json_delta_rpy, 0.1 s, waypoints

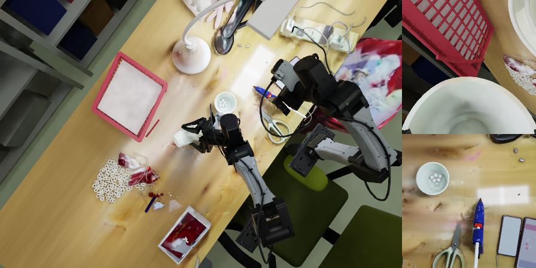R 273 -221 315, 46 1 -89, 1 -100 0, 98. L 429 54 142, 82 42 -37, -55 47 -69, 66. Camera 362 69 1254, 3 -4 -100, -81 -58 0

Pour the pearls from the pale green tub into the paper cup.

{"right": {"position": {"x": 0.0, "y": 0.0, "z": 0.1}}, "left": {"position": {"x": -7.9, "y": 7.8, "z": -7.9}, "rotation": {"roll": 0.9, "pitch": 2.0, "yaw": 0.5}, "grip": 0.66}}
